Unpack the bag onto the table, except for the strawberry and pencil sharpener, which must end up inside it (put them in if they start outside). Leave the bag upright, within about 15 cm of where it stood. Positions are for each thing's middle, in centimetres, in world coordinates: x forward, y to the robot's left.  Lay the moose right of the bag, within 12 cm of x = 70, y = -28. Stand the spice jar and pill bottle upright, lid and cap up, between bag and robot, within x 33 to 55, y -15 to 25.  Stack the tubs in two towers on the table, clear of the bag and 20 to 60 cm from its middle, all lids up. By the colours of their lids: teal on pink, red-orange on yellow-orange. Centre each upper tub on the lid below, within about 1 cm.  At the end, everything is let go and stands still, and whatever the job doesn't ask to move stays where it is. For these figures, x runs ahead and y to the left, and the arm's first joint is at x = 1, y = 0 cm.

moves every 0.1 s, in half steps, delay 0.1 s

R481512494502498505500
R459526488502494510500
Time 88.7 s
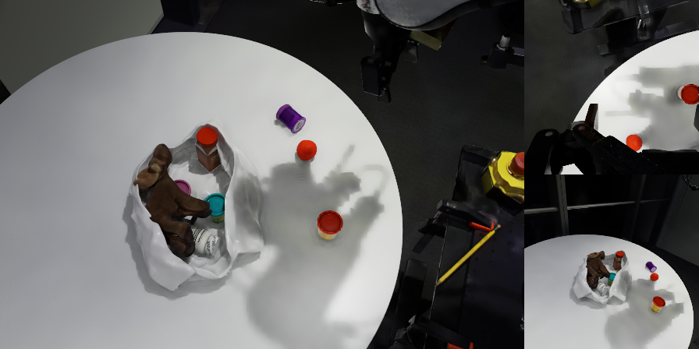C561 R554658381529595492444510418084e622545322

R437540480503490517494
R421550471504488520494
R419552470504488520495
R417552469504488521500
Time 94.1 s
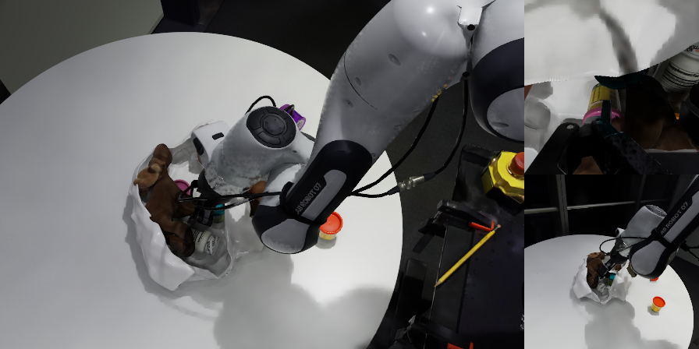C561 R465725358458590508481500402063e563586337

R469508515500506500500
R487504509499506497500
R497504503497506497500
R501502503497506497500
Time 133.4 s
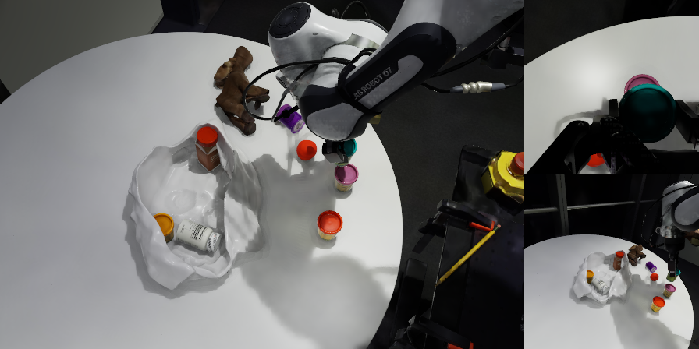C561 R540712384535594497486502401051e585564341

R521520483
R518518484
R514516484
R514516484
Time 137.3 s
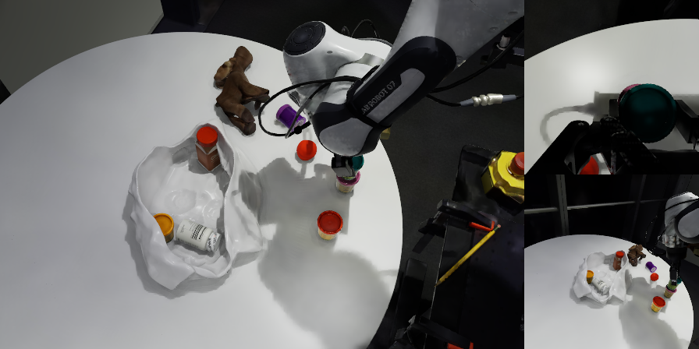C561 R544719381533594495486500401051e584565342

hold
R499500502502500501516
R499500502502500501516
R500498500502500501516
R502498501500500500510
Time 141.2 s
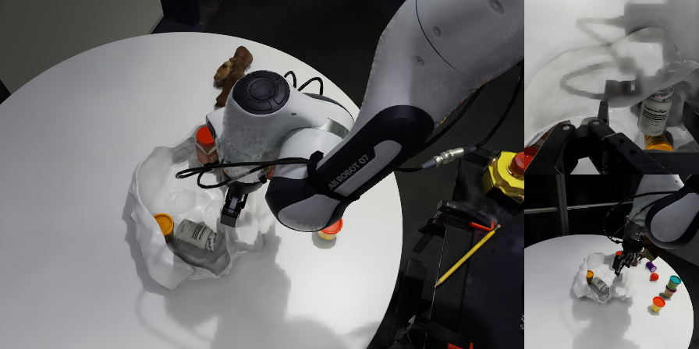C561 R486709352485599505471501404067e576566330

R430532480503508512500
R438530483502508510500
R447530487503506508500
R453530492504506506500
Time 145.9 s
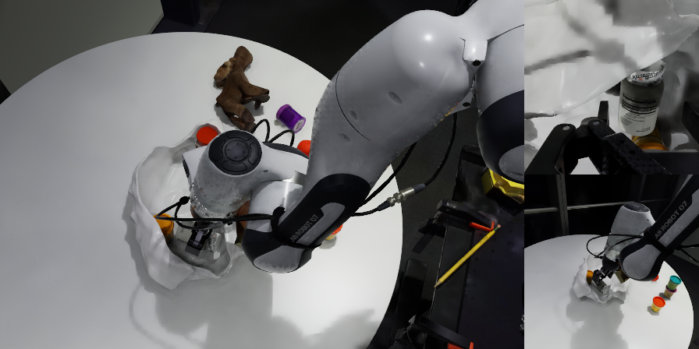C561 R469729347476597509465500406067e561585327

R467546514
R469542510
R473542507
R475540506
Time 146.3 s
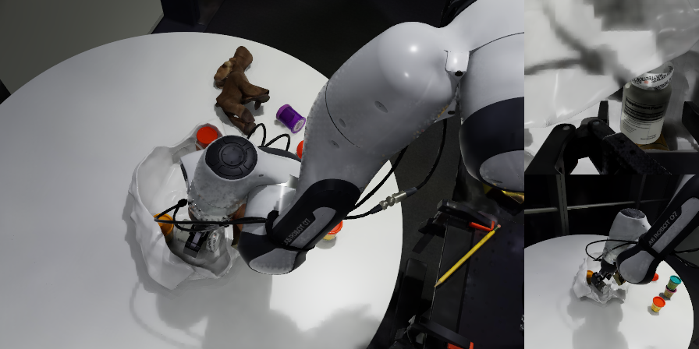C561 R468733348476597509465500406067e558588327

R478538505
R479538504
R479536504
R480532504
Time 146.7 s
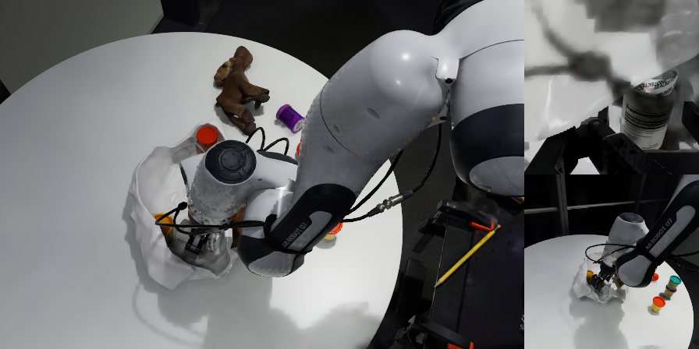C561 R467736348476597509465500406067e557591327

R480526504
R480522504
R480518504
R480518504
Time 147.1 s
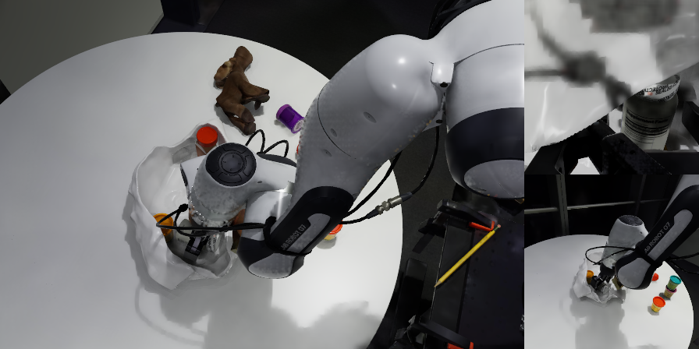C561 R467737348476597509465500406067e557592327

R483516503
R488514503
R492508503
R497502501
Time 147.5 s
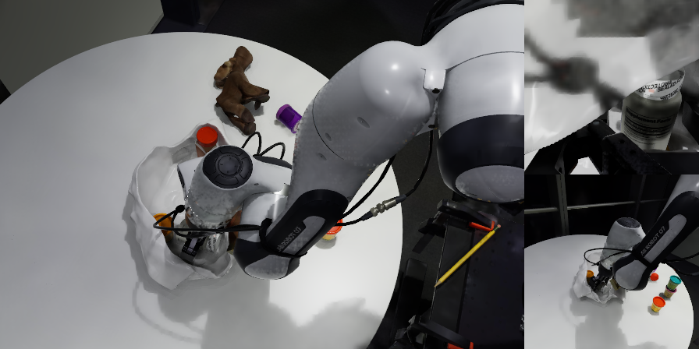C561 R465739349475596509465500407067e556595328

hold
R501496498
R503496499
R503496499
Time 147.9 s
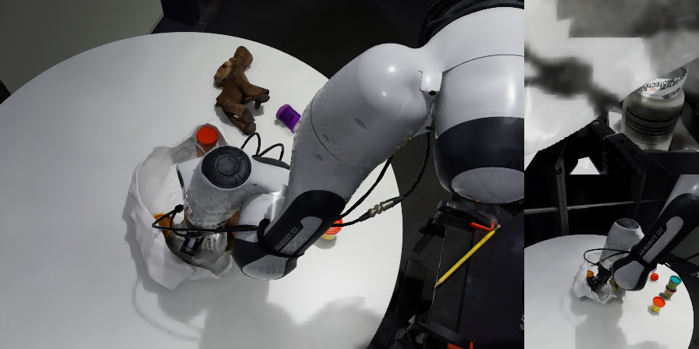C561 R464740349474596509464499407067e555596328

R504496500
R504496500
R504496500
R504496500
R504496500
R504496500
R504496500
R504496500
R505496498
R505498498
R505498498
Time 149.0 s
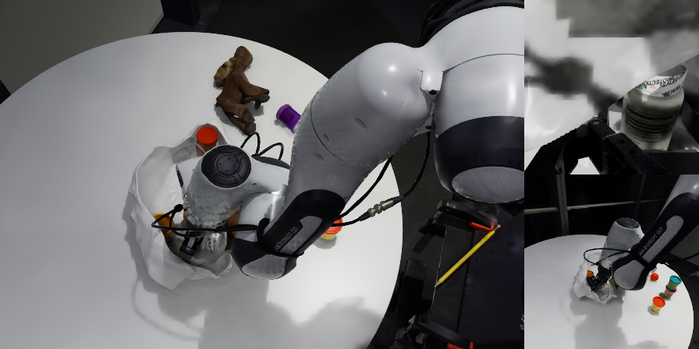C561 R464740349474596509464499407067e555595328

R505500498
R504500500
hold
hold
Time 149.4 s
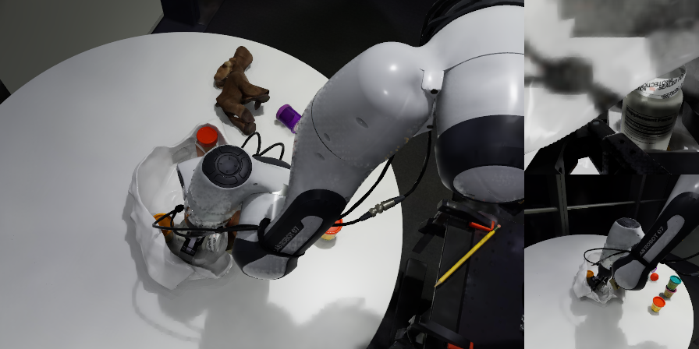C561 R465740349475596509464499407067e555595328

hold
hold
R500500500500502500460
R500500500500502500460
R500500500500502500460
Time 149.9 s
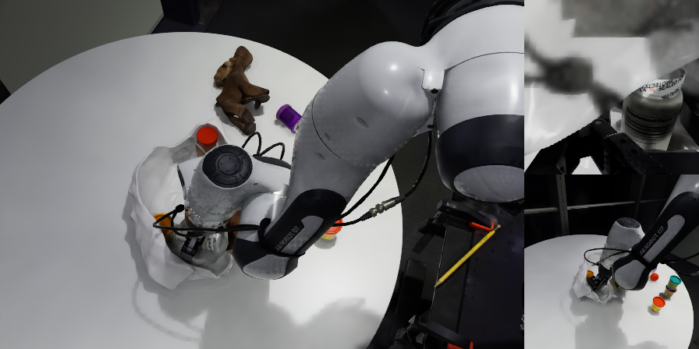C561 R465739349475596509464499407059e555595328

R500500500500500500460
R500500500500500500460
R500500500500500500460
R500500500500500500460
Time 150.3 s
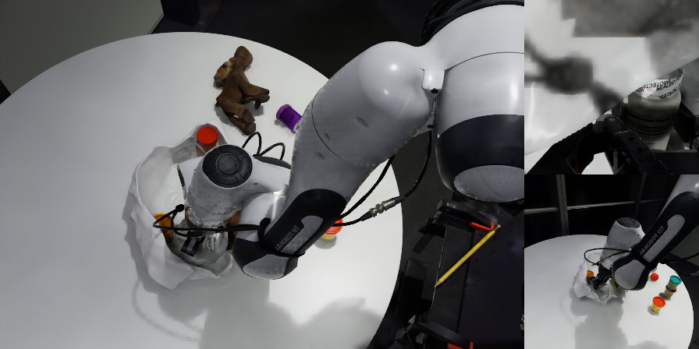C561 R465739349475596509464499407046e556595328

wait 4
R507480494
R513460491
R517438488
R515422487
R515414487
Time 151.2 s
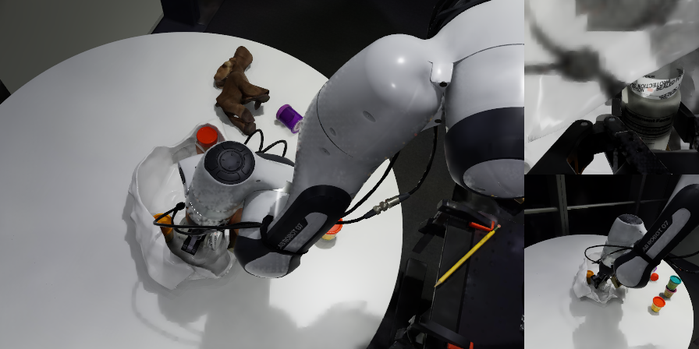C561 R466735348474596509464499407046e557591327

R512412488
R524424480503496484490
R536436473504490471490
R550456463505484460490
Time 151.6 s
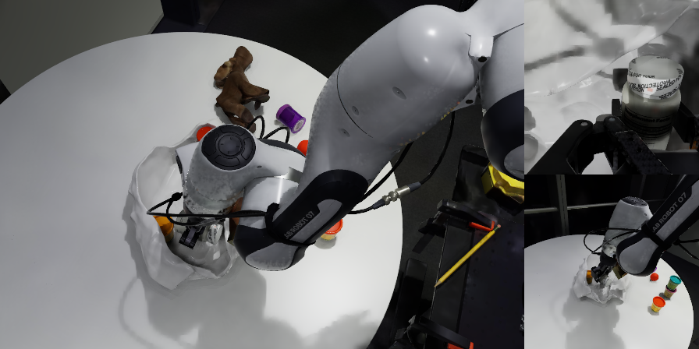C561 R467724346477597508464500407046e562582326

R555468461507478455490
R558480465509476451490
R552488467509476451490
R547494469509476451490
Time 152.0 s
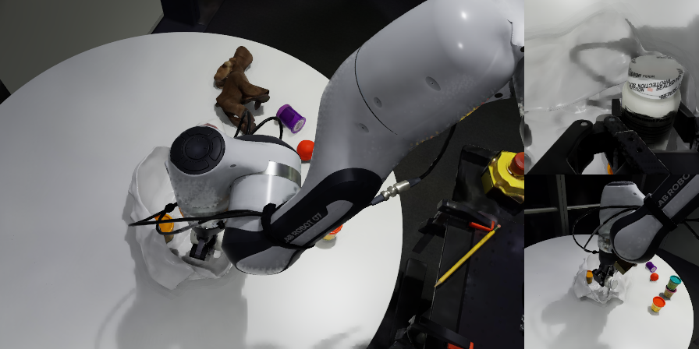C561 R478719338499600508474507404046e565577322

R543498469509476451490
R540502470509474451490
R535506470509474451490
R533514471509474451490
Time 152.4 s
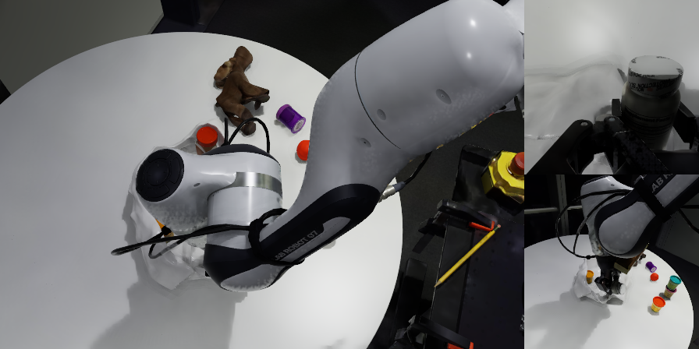C561 R489717332524597510488514402046e564577319

R531518470510474449490
R528522471510474449490
R527524470510474449490
R526524472509476451490
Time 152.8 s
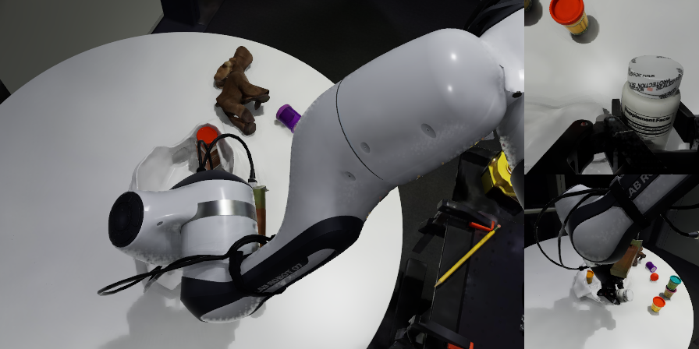C561 R499716325547587516504516401046e561583315

R526526472511476452490
R526526472511474452490
R526526472511474452490
R527528470511474452490
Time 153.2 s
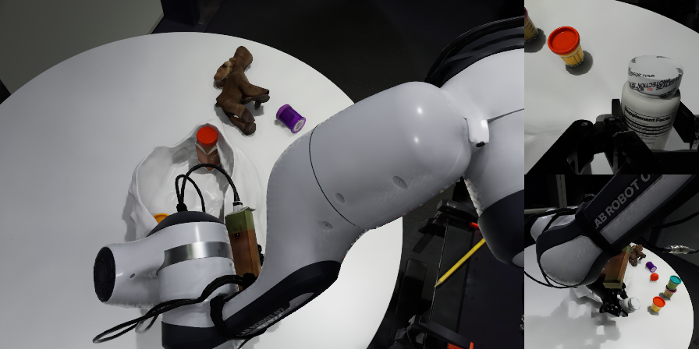C561 R508717319565572523519514403046e555593310

R527530470509474451490
R527532470509474451490
R526536472509474451490
R524542471511474452490
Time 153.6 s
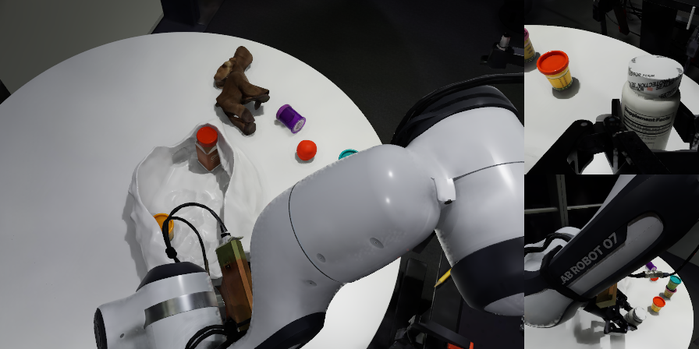C561 R516718312578553533533508406046e551606304

R523546473511474452490
R507542484510480467490
R497552492508484477490
R487554501508488488490
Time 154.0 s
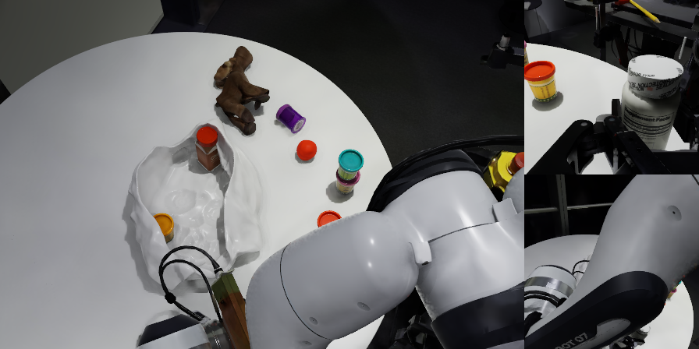C561 R523721307584533542544501410046e550623298

R484552506506492492490
R482544510507494494490
R482542510507494499490
R482540510506494501490
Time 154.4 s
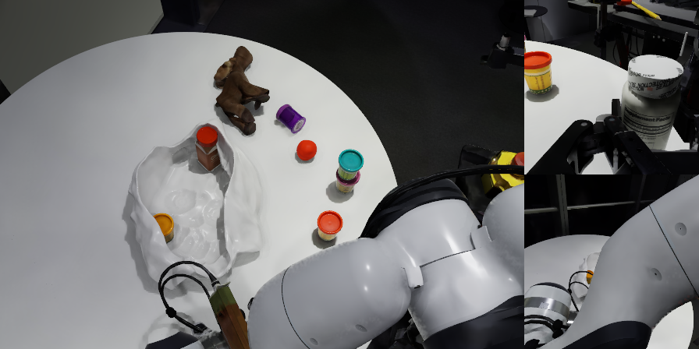C561 R524726306585528544546498411046e550634296

R483538508505494502490
R485534509507494503490
R485534509507494503490
R487534509507494503490
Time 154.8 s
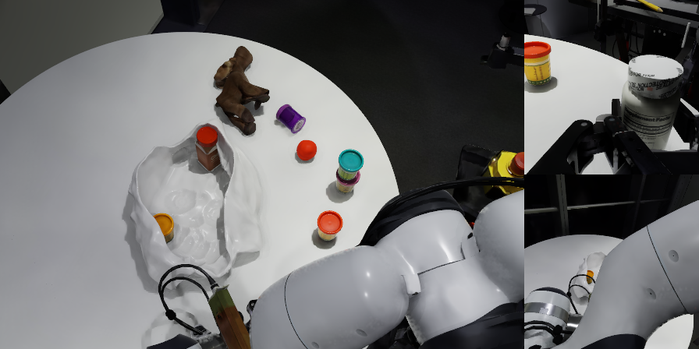C561 R523730306586528544546497411046e551641296

R488530512507494503490
R488524512507494503490
R490518513508492501490e517554492
R490514513508492501490
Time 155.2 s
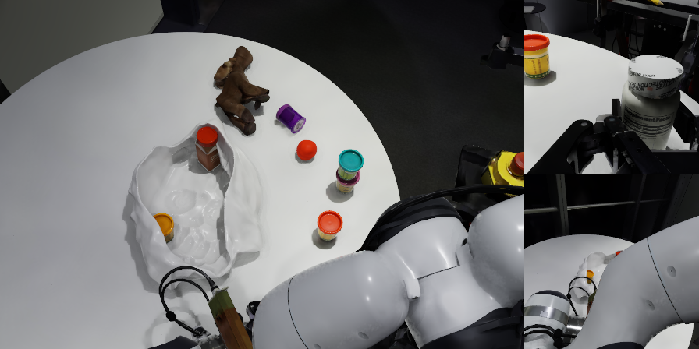C561 R523732306586528543546497411046e552645296

R491512511507492503490
R491512509507494503490
R490510508507494503490e511532494
R489508506505496504490
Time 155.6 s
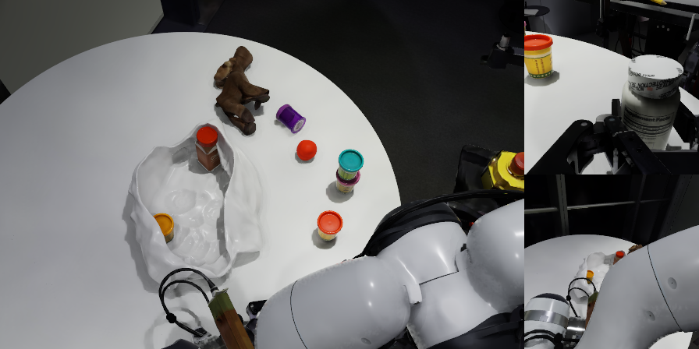C561 R523733307585526546547499412046e553648295

R488504503
R491500500
R491498500
R496498500e498500504
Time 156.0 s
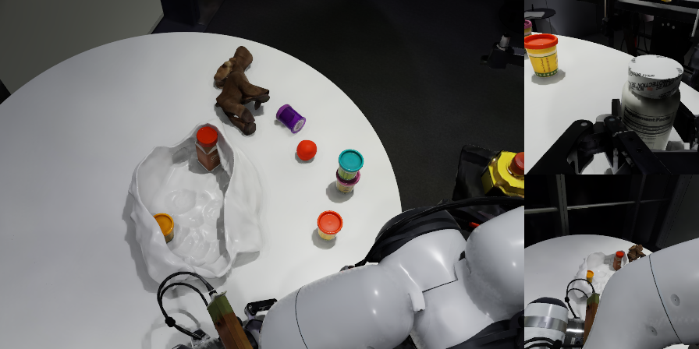C561 R522734307584526548549501413046e554651295

hold
Re498500504
R503502497e499500502
R503502497e499500502
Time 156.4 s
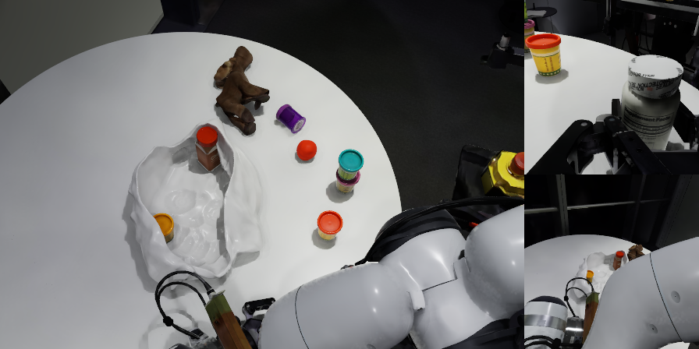C561 R521734308583527548550502413046e554651295

R503502497
R503500497
hold
Re501500498
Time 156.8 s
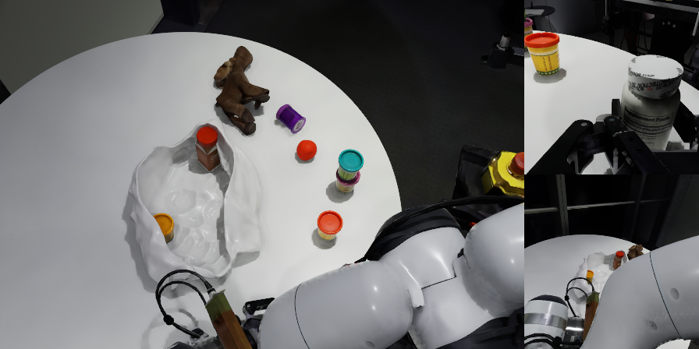C561 R521734308584527547549501413046e554651295

Re501500498
Re501500498
Re501500498
Re501502498
Re501504498
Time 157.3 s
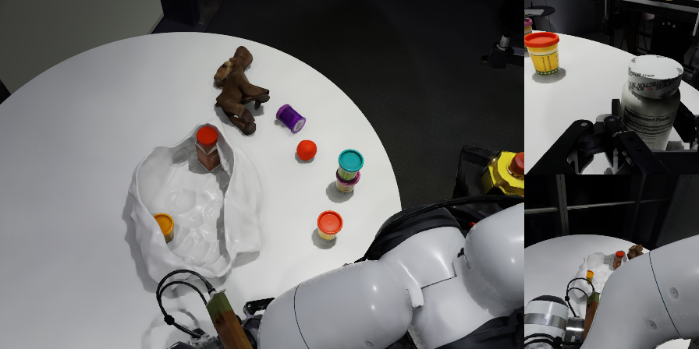C561 R521734308584527547549501413046e554650295

Re503506499
Re503508499
Re503510499
Re504512500
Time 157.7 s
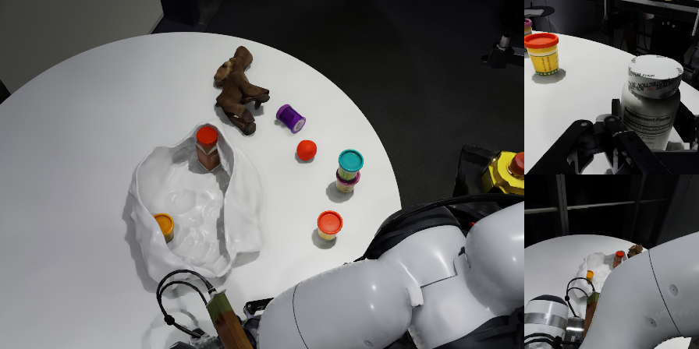C561 R521734308584527547549501413046e554649295

Re504512500
Re505514498
Re505514498
Re505514498
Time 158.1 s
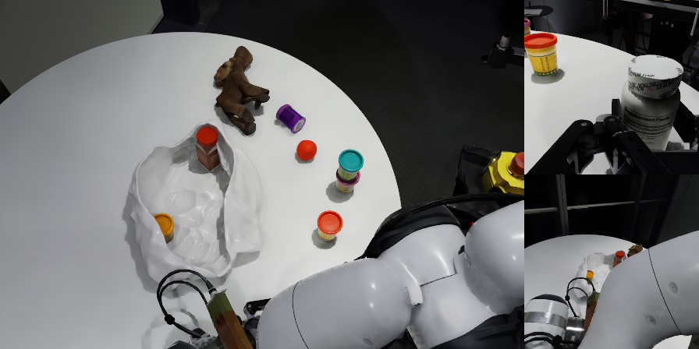C561 R522734307584527547548501412046e553649295

Re505514498
R499500502501500498524e504514500
R500500500500500500524e504514500
R500500500500500500524e504514500
R499502497500500500517e504514500
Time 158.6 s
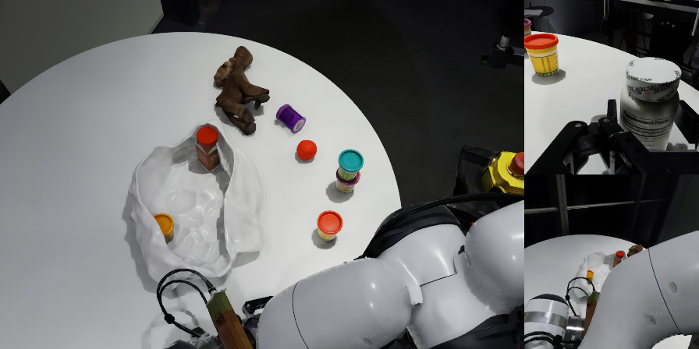C561 R521734308584527547548501413058e553649295

R501500498500500500508e505514498
hold
Re505514498
Re504514500
Re504514500
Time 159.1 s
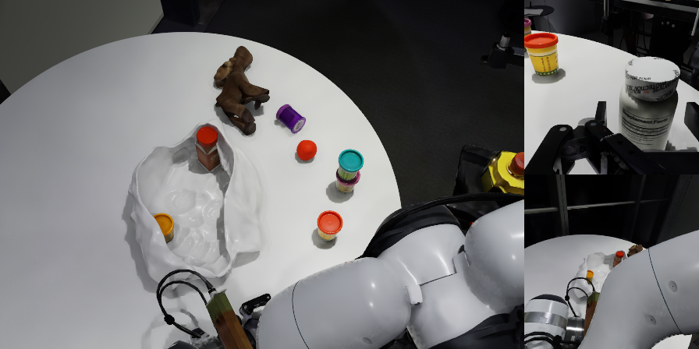C561 R521734307584527547549501413071e553649295

Re504514500
Re505514498
Re505514498
R500476500e493468497
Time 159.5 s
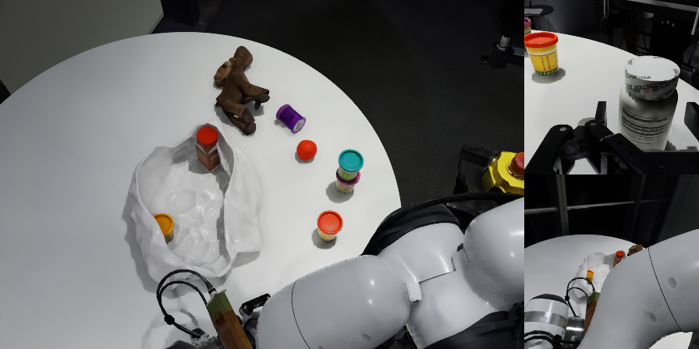C561 R521734307584528547549501413071e553648296

R500452500e484432497
R500426500
R502406501
R493404516494496504500
R484410535490492508500
